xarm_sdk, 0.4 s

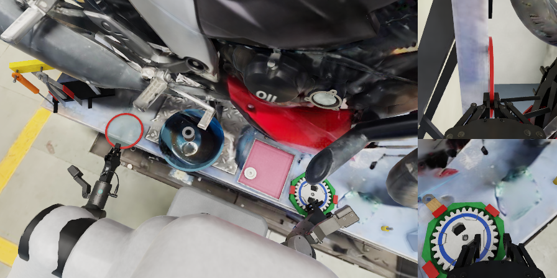R 276 -287 65, 63 -44 -64, -58 -82 -1, 34. L 221 446 3, 99 13 0, 0 -1 100, 5. Camera 106 39 904, 28 12 -95, 38 -92 0
right.set_servo_cartesian([276.4, -286.7, 65.0, -179.4, -50.3, -35.6])
right.set_gripper_position(400)
left.set_servo_cartesian([221.0, 446.4, 3.2, 89.8, -0.4, 97.4])
left.set_gripper_position(57)

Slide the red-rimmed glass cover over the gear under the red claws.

right.set_servo_cartesian([276.3, -286.5, 64.9, -179.4, -50.3, -35.6])
right.set_gripper_position(396)
left.set_servo_cartesian([221.2, 446.2, 15.7, 89.8, -0.4, 97.4])
left.set_gripper_position(0)
